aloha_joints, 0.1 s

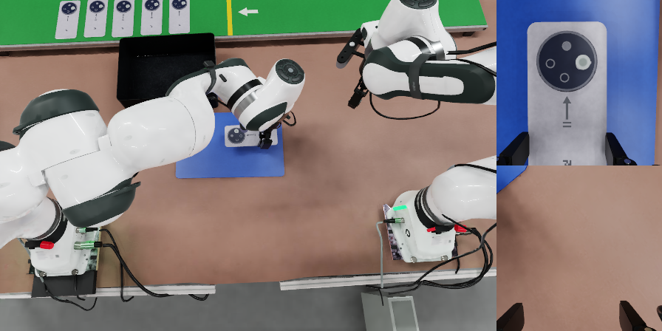R joints 13 -23 17 -159 10 136 -32, 319 -346 179, -1 0 -100, 81 -59 -1, 90. L joints -97 46 34 -94 -24 125 -145, 263 -64 46, 1 15 -99, 100 1 1, 74. Camera -158 -8 1029, 31 -1 -95, -4 -100 0
[-1.689, 0.803, 0.591, -1.642, -0.413, 2.181, -2.526, 0.82, 0.221, -0.401, 0.295, -2.767, 0.171, 2.369, -0.553, 1.00]

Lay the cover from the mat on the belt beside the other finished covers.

[-1.717, 0.734, 0.621, -1.669, -0.390, 2.138, -2.523, 0.67, 0.221, -0.401, 0.295, -2.767, 0.171, 2.369, -0.553, 1.00]
